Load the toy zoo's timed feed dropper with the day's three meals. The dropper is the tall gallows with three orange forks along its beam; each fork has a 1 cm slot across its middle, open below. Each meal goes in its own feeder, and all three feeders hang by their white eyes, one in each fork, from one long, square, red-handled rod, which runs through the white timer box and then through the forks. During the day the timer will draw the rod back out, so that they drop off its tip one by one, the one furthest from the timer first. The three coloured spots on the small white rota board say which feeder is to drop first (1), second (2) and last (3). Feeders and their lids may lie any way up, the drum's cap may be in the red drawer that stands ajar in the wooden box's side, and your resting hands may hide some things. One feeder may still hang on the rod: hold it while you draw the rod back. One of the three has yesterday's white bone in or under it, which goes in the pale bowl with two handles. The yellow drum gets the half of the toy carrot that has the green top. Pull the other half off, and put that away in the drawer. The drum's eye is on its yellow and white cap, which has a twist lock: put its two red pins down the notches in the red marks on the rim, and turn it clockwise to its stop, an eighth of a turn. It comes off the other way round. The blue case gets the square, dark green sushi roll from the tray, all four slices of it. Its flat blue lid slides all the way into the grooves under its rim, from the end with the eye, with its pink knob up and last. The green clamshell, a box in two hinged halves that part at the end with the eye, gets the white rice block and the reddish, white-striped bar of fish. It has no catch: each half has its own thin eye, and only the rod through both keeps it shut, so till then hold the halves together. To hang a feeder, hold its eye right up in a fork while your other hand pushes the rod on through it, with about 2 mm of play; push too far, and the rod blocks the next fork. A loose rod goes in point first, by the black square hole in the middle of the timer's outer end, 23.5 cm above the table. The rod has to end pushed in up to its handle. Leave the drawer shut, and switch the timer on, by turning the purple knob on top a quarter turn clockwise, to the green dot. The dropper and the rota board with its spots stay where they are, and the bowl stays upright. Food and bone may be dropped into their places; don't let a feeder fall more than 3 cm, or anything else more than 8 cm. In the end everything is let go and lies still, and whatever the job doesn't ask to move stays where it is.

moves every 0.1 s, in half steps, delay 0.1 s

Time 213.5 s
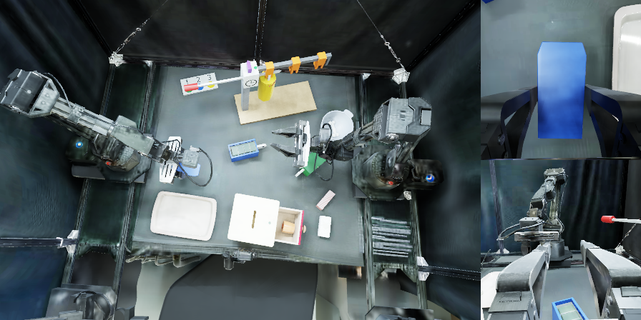C574 R521707325409460510512498599033 L453742310539592495516499599043

R476486494502502506500 L563454510496498466490
R485492489 L563450512496498464490
R495496490 L569442512495498458490
R497498490 L555452511496498466490
R499498490 L555448513496498464490
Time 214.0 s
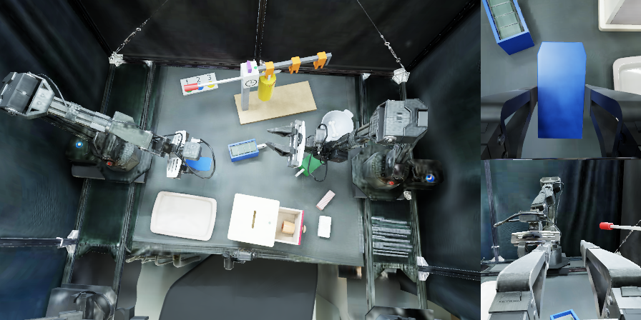C574 R518705326411457512514498599033 L465734313560579493515498599043

R499498490 L561442516495498460490
R499498490 L551450513498498468490
R499498490 L551446513498498464490
R499498490 L557436514497498458490
R499498490 L565426518497498450490
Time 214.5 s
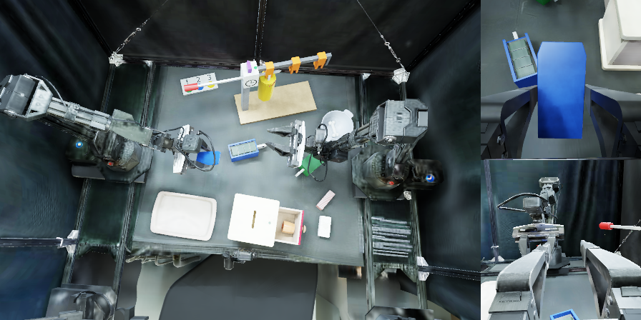C574 R518705326411457512514498599033 L475725315577563492513497599043

R499498490 L565426520495498450490
R499498490 L563426518495498450490
R499498492 L559426518493496450490
R500498494 L555428521493496450490
L553428521493498448490
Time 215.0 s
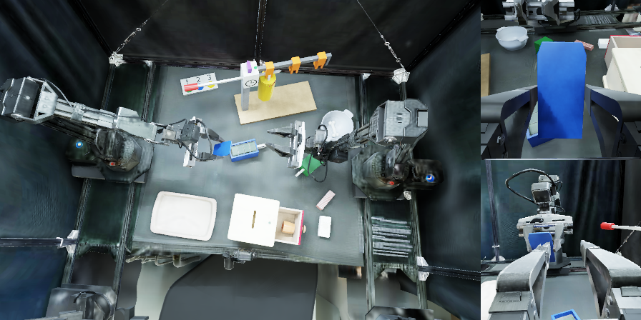C574 R518705325411457512514497599033 L487712319594533490512496599043

L547432521493498450490
L543434519493500450490
L539438520491500450490
L537438520491500448490
L533438520491500446490
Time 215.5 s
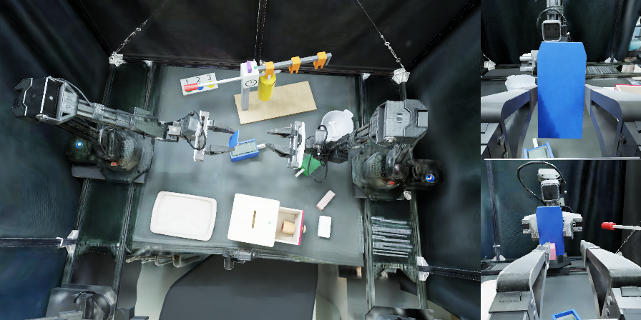C574 R518705325410457511514497599033 L496703323600500490510498599043

L529440520493500446490
L525442518493500446490
L521446517495500448490
L515456511496500462490
L513462509498498476490
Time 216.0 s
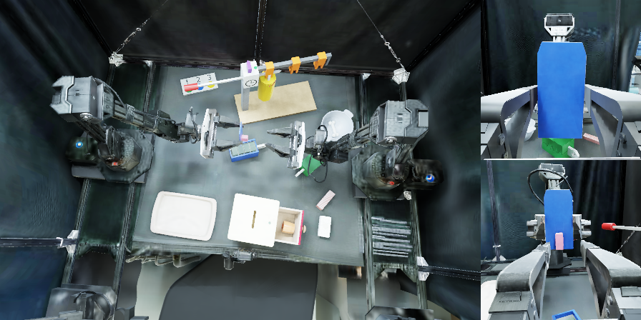C574 R518705325410457511514497599033 L501696326594468490510501599044

L514468507499498484490
L518470505501500488490
L518468501501500488490
L518468501501500488490
L514472503499500488490
